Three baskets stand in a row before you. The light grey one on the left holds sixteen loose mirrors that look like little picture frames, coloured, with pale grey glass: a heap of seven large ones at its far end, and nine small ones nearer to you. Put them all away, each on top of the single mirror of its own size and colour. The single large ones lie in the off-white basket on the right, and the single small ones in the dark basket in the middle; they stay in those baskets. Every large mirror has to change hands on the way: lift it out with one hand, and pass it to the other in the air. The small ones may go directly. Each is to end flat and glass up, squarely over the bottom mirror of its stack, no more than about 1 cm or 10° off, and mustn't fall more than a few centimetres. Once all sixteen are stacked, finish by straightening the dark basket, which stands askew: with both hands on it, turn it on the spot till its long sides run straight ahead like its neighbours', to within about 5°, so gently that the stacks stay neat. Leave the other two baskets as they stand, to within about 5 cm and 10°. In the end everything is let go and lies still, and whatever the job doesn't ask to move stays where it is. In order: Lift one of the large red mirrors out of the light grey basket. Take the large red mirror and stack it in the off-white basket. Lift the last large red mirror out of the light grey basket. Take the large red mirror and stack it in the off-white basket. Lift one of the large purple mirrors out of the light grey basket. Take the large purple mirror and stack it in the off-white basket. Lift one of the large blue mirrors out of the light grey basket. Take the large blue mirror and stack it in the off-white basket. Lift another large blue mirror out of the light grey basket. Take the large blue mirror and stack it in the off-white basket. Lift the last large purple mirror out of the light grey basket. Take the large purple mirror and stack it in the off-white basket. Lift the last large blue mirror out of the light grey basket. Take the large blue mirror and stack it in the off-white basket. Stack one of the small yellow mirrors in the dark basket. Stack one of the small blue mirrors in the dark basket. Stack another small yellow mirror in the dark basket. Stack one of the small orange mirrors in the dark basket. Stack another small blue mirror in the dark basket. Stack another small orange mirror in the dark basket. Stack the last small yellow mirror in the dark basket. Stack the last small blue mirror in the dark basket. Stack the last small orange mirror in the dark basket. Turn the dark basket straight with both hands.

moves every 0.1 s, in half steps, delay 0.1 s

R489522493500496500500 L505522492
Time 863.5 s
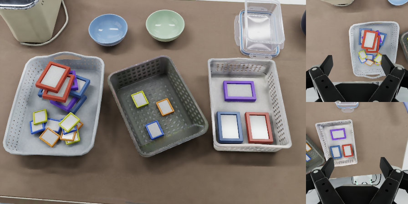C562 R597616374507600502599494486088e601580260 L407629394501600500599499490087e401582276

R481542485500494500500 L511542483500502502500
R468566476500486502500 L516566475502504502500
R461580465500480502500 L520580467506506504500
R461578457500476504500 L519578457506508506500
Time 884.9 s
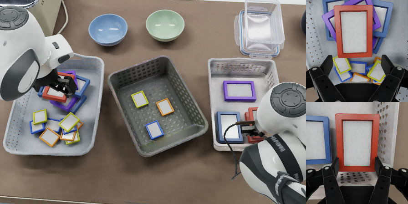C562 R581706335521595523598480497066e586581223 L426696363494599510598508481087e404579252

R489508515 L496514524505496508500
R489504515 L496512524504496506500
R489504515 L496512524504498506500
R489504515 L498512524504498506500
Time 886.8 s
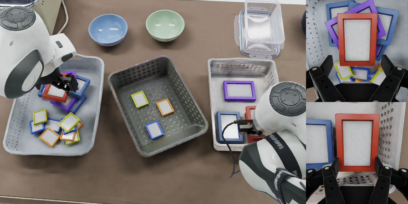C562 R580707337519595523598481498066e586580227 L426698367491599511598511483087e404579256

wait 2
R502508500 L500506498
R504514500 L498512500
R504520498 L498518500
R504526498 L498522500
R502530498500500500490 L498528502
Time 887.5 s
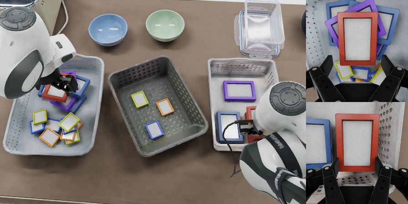C562 R581708337520595523598480498066e586580228 L425699366490599511598511483087e404579257

R500532498 L498530506
R498530498 L501532510
R498524498 L501528512
R496518498 L503524512
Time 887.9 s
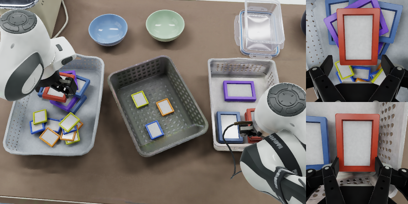C562 R581711337520596522598480498066e586580230 L425700366490599510598512482087e404579257

R498514498 L503520512
R496510498 L505518512
R498510498 L505516512
R498510498 L503516508
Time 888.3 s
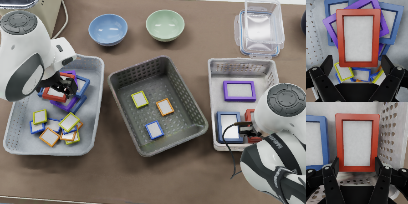C562 R581711337520596522598480498066e586580231 L425701367490599511598511483087e404579258

R498510498 L502512506
R500508496 L500506502
R500506498
L500496500
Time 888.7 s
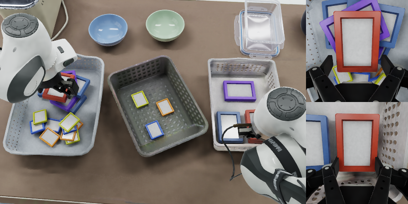C562 R581713337519595523598481498066e586580231 L425704367491599511598511483087e404579260

L500494500
L500494500
L500494500
L500494500
L500494500
L500494500
L500494500
R502500500500498500514 L500496500502500500463
R502500500500498500511 L500496498502500500463
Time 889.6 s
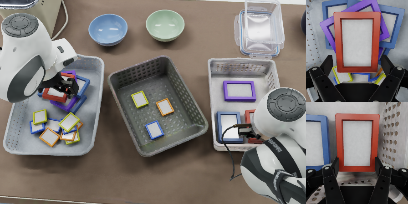C562 R581713337519595523598481498066e586580231 L425703367491599512598511483086e404579260

R502500500500500500511 L500496498502500500464
L500496496502500500479
L500498496500500500484
R498496502 L500498496500500500484
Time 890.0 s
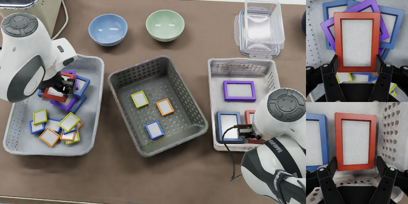C562 R581713337519595523598481498077e586580232 L425703368491599512598511483066e404579260

R492470503500498500500 L504478496500506500484
R486444501 L508454495500514498490
R476418502500480502500 L521438490500528498490
R468396500500464504500 L537426485498542496490
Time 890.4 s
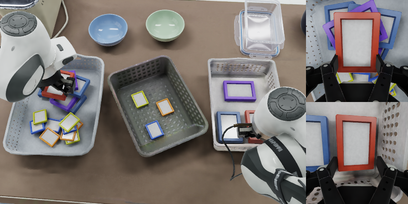C562 R580711338519595523598481500077e588580229 L426699368491599514597512479066e404579257

R456388499500454506500 L559432480496552494490
R447390494500448506500 L574444475493554490490
R433402493499446508500 L582460474493556488490
R421414494497446508500 L586474474491556489490
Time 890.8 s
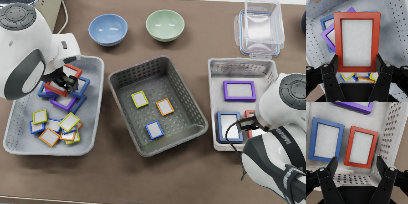C562 R575697340511595528595482524077e592580222 L434690366495598518589513456066e403579250

R411430494495446510500 L588484474491556489490
R406442497493446511500 L590490473489556491490
R400454499491444511511 L590492473489556491490
R396464501489444511511 L592494475489558491490
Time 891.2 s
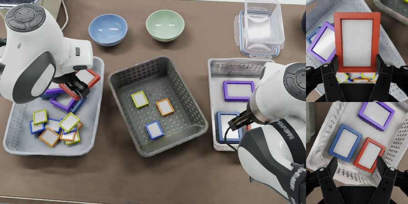C562 R564689342501595530585483549077e596580220 L446688363500598517574512433066e402579249

R390472506487444511510 L593494477489558489490
R386480508485444511500 L593496477487558489490
R384484510485442511500 L595498479485556491490
R385484512485442511500 L597502481485556491490
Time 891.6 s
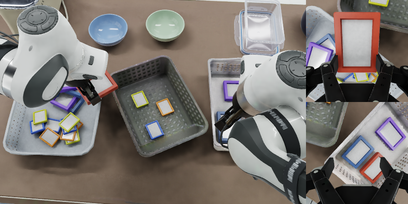C562 R551686343492596527569486571087e598579225 L458686359506599516553510416066e402579249

R385482512483442511500 L599504485485556491490
R384480510483442511500 L601508487485558491490
R384478510483442509500 L601510487483558491490
R382478508485442509500 L603510487483558491490
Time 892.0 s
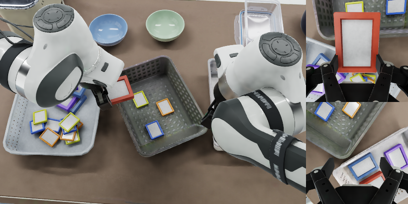C562 R537684346484597519546490588087e597578235 L470685355510599512528508404066e403579252

R386478508485444509500 L599508487483556493490
R394480506485450509500 L593508487483550493490
R410482502484458507500 L582508490483542493490
R420482500486468507500 L572510493485532493490
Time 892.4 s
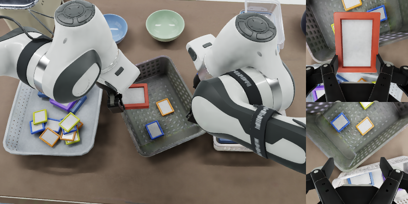C562 R525683349480597511523494597087e595578244 L480684353513599506504506400066e405579257

R430482497488478507500 L564510493485522493490
R437482494488482507500 L558510492487516493490
R445480490490486507500 L553510490487514493490
R451480489490488507500 L549510490488512495490
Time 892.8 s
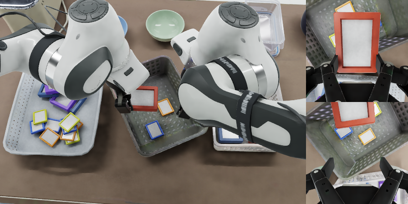C562 R519682351479597508516496599087e593579250 L486684352513599505497505400066e407580259

R453482487490488507500 L547510491488512495490
R455482487490488505500 L546510493488512495490
R455484487490490505500 L544510493488512495490
R457484487492490505500 L540512495488510495490
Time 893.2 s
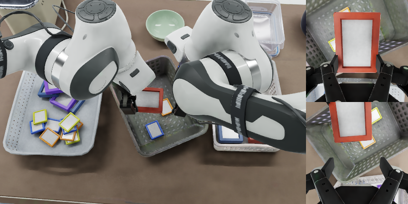C562 R516682351478597506513496599087e592579252 L489684351513599504494505400066e407580260

R463486487492492505500 L536512495488508495490
R469486484492492505500 L530512496488508495490
R475486484492492505500 L528512496488508495490
R477486482492492505500 L526512496488506495490
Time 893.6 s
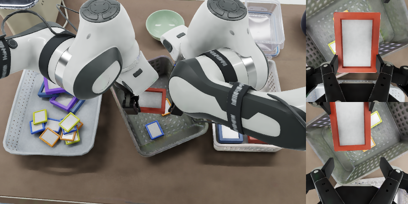C562 R514682352478597506512497599087e591580253 L490684351513599503493504400066e408580262

R477486482492494505500 L526512496488506495490
R477486482492494505500 L522510498490506495490
R477486486494496504500 L516508501494504496490
R483490491496496504500 L508504503
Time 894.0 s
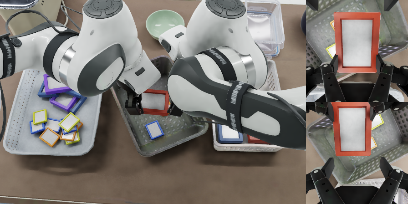C562 R512680350477597504510499599087e591580253 L493685350515599499491500400066e409580264

R492496495
L496496500
L494496498
L494496496
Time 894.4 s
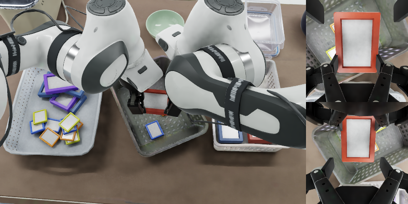C562 R511680349476597502509500600087e591580253 L494686351516599498490499400066e410581265

L496496496
L496496494
L496496494
L496496496
L496496496
L496498496
L494498496
L494500496
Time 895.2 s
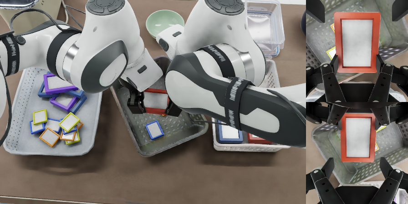C562 R511680350476597502509500600087e591580254 L494685351516599498490500400066e410580265

L496502496
L496502498
hold
hold
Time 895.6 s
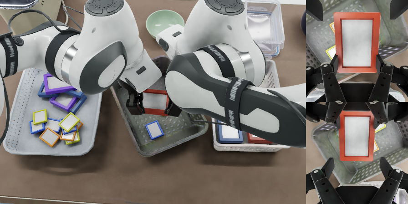C562 R511680350476597502509500600087e591580254 L493685350516599498490499400066e410580264

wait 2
R492508501
R486516503502502504500
R480522503
R482526505
R486530503
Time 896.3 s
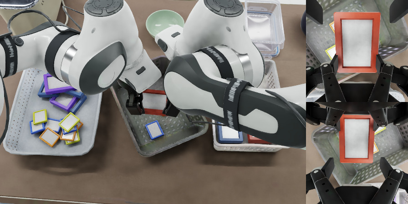C562 R509681350474597503509499600087e591580254 L493685350516599498490499400066e410580264

R488530503500502502500
R488530503
R490530503
R490530503502502502500
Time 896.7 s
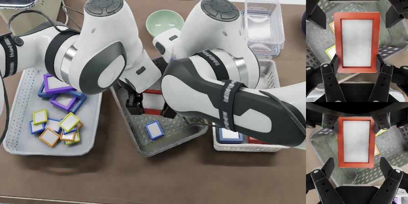C562 R508684350474596503509500600087e590580256 L493685350516599498490499400066e410580264

R492524501
R492518501
R494512498
R496510498
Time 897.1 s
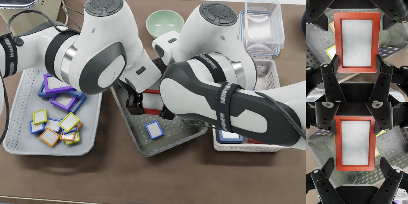C562 R508685350474596503510499600087e589581256 L493685350516599498490499400066e410580264

R496510500
R496510500
R496508498
R498506498
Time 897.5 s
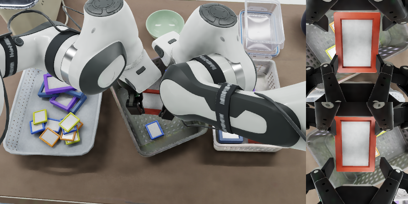C562 R507686350473596504510499600087e589581257 L493685350516599498490500400066e410580264

R498504500
hold
hold
hold
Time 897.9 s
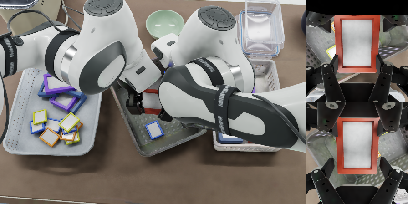C562 R507687350473596504510499600087e589581257 L493685351516599498491500400066e410580264

hold
hold
hold
hold
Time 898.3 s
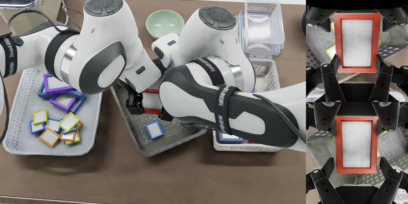C562 R507687350473596504510499599087e589581257 L493685351516599498491500400066e410580264

hold
R500498500500500500463
R500498500500500500463
R500498502500500500464
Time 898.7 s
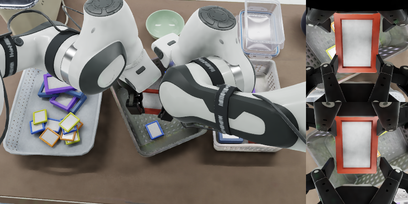C562 R507687350473596504510499599071e589581257 L493685351516599498491500400066e410580264

R500498500500500500480
R500498502500500500485
R500498502500500500485
R500498502500500500485 L502500498500500500521
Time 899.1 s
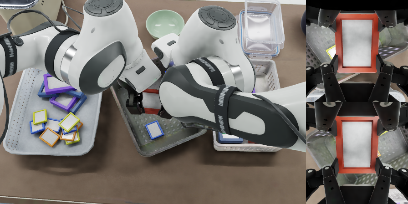C562 R507687350473596504510499599066e589581257 L493685351516599498491500400066e410580264

L502500498500500500521
L502500498500500500521
L502500498500500500515
hold
